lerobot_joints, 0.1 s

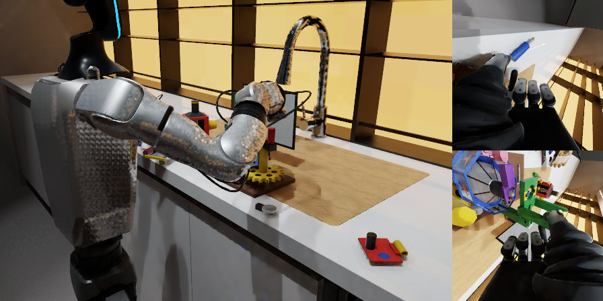R joints -50 -40 22 -1 21 37 24, 386 -25 181, -5 94 -35, -100 -2 7, 17, tips -5 -80 140, -4 -112 141, 3 -82 91, 19 -84 92, 32 -91 85. L joints -13 62 -25 -7 86 22 -60, 291 359 22, -16 57 -80, 95 32 4, 23, tips -3 84 137, -2 122 139, 6 89 85, 19 95 84, 32 100 78. Camera -221 -670 378, 60 73 -33, 77 -64 0
{"right_j1.pos": -50.1, "right_j2.pos": -40.3, "right_j3.pos": 22.1, "right_j4.pos": -0.8, "right_j5.pos": 21.3, "right_j6.pos": 37.2, "right_j7.pos": 23.9, "right_grip.pos": 21, "right_thumb_x.pos": -4.6, "right_thumb_y.pos": -79.8, "right_thumb_z.pos": 140.5, "right_index_x.pos": -3.6, "right_index_y.pos": -112.4, "right_index_z.pos": 141.5, "right_middle_x.pos": 3.4, "right_middle_y.pos": -82.2, "right_middle_z.pos": 91.0, "right_ring_x.pos": 18.7, "right_ring_y.pos": -84.1, "right_ring_z.pos": 91.9, "right_little_x.pos": 32.0, "right_little_y.pos": -91.0, "right_little_z.pos": 84.5, "left_j1.pos": -12.9, "left_j2.pos": 61.6, "left_j3.pos": -24.5, "left_j4.pos": -7.3, "left_j5.pos": 85.9, "left_j6.pos": 22.2, "left_j7.pos": -59.8, "left_grip.pos": 28, "left_thumb_x.pos": -2.6, "left_thumb_y.pos": 83.6, "left_thumb_z.pos": 137.4, "left_index_x.pos": -1.6, "left_index_y.pos": 121.6, "left_index_z.pos": 139.3, "left_middle_x.pos": 5.8, "left_middle_y.pos": 88.7, "left_middle_z.pos": 85.2, "left_ring_x.pos": 18.9, "left_ring_y.pos": 95.2, "left_ring_z.pos": 84.5, "left_little_x.pos": 32.3, "left_little_y.pos": 100.0, "left_little_z.pos": 78.3}

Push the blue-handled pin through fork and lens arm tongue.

{"right_j1.pos": -50.1, "right_j2.pos": -40.3, "right_j3.pos": 22.1, "right_j4.pos": -0.8, "right_j5.pos": 21.3, "right_j6.pos": 37.2, "right_j7.pos": 23.9, "right_grip.pos": 0, "right_thumb_x.pos": -4.6, "right_thumb_y.pos": -79.5, "right_thumb_z.pos": 140.5, "right_index_x.pos": -3.5, "right_index_y.pos": -112.3, "right_index_z.pos": 141.5, "right_middle_x.pos": 3.4, "right_middle_y.pos": -82.2, "right_middle_z.pos": 91.1, "right_ring_x.pos": 18.7, "right_ring_y.pos": -84.1, "right_ring_z.pos": 91.9, "right_little_x.pos": 32.0, "right_little_y.pos": -91.0, "right_little_z.pos": 84.5, "left_j1.pos": -12.6, "left_j2.pos": 61.7, "left_j3.pos": -24.3, "left_j4.pos": -7.1, "left_j5.pos": 85.9, "left_j6.pos": 22.3, "left_j7.pos": -59.4, "left_grip.pos": 33, "left_thumb_x.pos": -2.5, "left_thumb_y.pos": 83.8, "left_thumb_z.pos": 137.3, "left_index_x.pos": -1.5, "left_index_y.pos": 121.4, "left_index_z.pos": 139.2, "left_middle_x.pos": 5.9, "left_middle_y.pos": 88.7, "left_middle_z.pos": 85.2, "left_ring_x.pos": 18.9, "left_ring_y.pos": 95.2, "left_ring_z.pos": 84.4, "left_little_x.pos": 32.3, "left_little_y.pos": 100.0, "left_little_z.pos": 78.3}
